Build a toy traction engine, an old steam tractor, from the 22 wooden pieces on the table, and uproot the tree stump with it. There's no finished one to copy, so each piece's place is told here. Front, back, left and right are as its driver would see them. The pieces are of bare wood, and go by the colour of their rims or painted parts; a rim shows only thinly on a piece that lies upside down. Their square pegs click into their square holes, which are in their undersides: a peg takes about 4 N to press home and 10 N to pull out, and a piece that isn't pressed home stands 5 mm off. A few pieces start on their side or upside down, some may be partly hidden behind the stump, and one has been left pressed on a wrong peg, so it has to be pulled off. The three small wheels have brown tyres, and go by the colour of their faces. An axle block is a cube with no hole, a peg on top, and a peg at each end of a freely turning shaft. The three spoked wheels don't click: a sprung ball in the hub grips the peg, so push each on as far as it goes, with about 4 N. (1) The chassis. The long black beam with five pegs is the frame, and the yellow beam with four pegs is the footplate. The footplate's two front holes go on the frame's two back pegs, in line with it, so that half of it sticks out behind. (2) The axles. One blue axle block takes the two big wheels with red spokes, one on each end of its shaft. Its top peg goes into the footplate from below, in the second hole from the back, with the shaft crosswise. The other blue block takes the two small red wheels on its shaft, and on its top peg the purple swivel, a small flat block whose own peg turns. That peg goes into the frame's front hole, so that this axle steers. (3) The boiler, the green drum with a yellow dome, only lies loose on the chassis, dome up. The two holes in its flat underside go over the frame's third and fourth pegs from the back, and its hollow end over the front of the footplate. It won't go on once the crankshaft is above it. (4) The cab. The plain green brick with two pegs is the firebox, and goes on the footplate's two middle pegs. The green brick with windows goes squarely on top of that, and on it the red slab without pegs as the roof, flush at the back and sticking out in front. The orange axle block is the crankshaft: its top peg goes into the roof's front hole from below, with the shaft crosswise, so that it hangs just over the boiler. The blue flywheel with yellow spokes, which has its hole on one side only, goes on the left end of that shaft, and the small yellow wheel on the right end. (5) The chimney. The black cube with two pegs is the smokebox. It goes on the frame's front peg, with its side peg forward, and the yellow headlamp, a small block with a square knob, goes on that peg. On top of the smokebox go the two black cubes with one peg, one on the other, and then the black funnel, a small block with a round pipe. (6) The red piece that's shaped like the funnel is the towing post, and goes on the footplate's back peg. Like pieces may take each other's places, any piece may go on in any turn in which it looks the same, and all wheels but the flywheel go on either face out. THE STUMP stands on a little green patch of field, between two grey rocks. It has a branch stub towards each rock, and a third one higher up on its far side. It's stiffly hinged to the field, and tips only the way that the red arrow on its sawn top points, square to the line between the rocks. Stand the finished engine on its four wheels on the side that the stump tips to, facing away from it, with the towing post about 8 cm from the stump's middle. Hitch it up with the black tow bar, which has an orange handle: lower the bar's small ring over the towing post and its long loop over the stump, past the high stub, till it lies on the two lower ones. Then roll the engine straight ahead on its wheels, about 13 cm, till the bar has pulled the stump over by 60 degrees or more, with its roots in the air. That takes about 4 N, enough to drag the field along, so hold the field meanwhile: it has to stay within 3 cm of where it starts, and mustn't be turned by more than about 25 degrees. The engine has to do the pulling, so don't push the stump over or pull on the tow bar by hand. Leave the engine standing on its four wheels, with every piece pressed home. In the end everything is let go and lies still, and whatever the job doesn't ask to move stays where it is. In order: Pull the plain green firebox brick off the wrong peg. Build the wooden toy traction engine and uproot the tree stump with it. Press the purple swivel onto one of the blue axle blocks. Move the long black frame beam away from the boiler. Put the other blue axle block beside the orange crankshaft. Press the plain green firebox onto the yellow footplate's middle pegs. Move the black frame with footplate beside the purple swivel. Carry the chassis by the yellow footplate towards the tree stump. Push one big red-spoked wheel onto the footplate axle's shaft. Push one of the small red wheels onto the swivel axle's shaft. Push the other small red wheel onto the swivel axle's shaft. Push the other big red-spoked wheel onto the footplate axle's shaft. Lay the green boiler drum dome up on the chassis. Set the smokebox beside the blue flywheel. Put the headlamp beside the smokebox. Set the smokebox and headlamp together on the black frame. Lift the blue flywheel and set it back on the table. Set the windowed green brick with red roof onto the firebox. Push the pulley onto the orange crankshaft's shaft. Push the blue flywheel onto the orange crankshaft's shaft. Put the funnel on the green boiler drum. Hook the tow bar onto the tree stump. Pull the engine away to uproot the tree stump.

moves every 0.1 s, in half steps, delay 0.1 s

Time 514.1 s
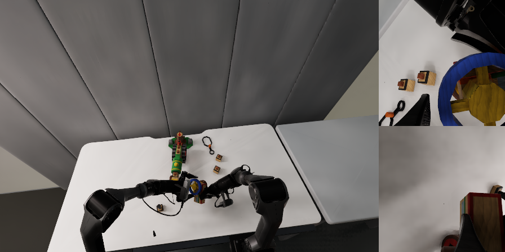C549 R513728330434573484437434460031 L503719340581555523478564426090

L448460486
L426460513495468496500
L406462540489436495500
L401468558478408493500
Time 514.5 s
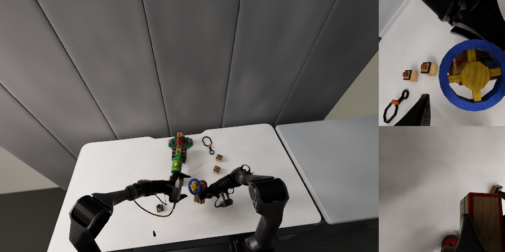C549 R513728330434573484437434460031 L493713340579554528484563424090

L402474565468392493500
L410480559452390488500
L416484550442394480500
R495462506510484500490 L421486544435398470500
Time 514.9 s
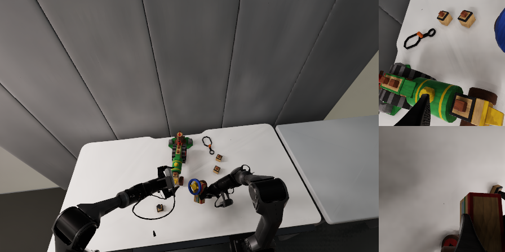C549 R513728330434573484437434460031 L478709350555560558533548419090

R488422514521470502490 L426482541433402464500
R479396530534450500490 L431482537431404456500
R473390539542434497490 L436484531432408450500
R472406547548428488490 L439484529437416439500
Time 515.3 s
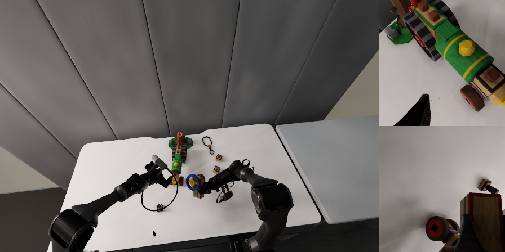C549 R511717335436575484445440442031 L465707357534573559580510441090

R473422551552430480490 L442488529441418431500
R472438554556436472490 L445486529449426421500
R470448558558440468490 L446484534456432414500
R468458562559442463490 L441476542467442408500
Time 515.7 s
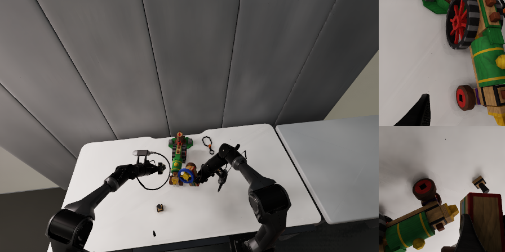C549 R505703344450585487468467411031 L454704363537577552593464489090

R469464566560444460490 L437470550478450403500
R472472567560442460490 L440464553492464417500
R473476569558440461490 L440462553503474432500
R472478571557436462490 L469474532504490458500
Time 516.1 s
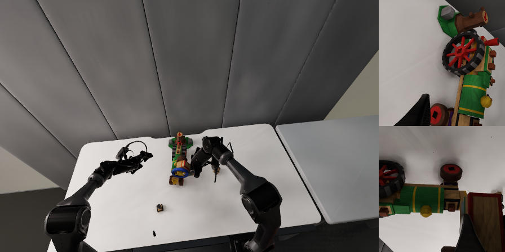C549 R500696354469595504496503400031 L440701371552562559563426522090

R472478574557434462490 L494482516504500478500
R472480574553432460490 L510484507505506489500
R471480577551432458490 L512486503504506495500
R470482575549432455490 L512488503504506495500
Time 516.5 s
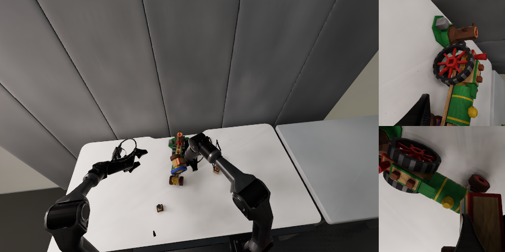C549 R495693364483596522534527410031 L436700374556555561553419524090

R469484576550432452490 L512488503504504495500
R465486579547432449490 L508490501502504496500
R464486580546432447490 L506494501
R460490582542432445490 L503498500
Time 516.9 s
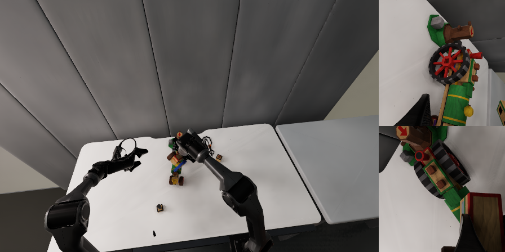C549 R490692375494591541571533437031 L437698374558553561552418522090

R459494581541432444490
R454512584536432440490
R453526585532434438490
R467534568520452452490
